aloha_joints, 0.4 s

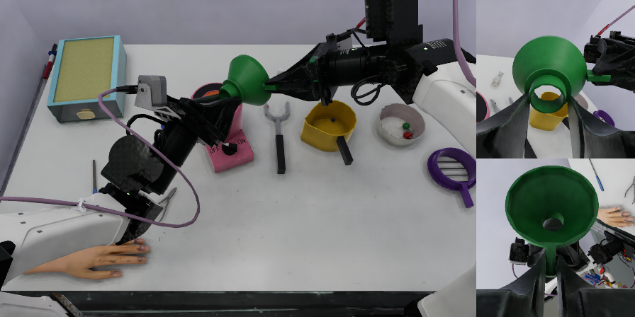R joints 15 99 88 -31 -49 75, 366 -52 291, 29 85 -44, -42 -29 -86, 9. L joints -38 87 36 66 -6 -31, 355 35 264, 82 -50 26, -56 -65 52, 36. Camera -35 16 727, 51 -1 -86, -1 -100 1
[-0.666, 1.515, 0.620, 1.153, -0.097, -0.539, 0.39, 0.261, 1.726, 1.539, -0.549, -0.852, 1.316, 0.10]

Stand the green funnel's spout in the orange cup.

[-0.666, 1.515, 0.620, 1.153, -0.097, -0.539, 0.59, 0.261, 1.726, 1.539, -0.549, -0.852, 1.316, 0.00]
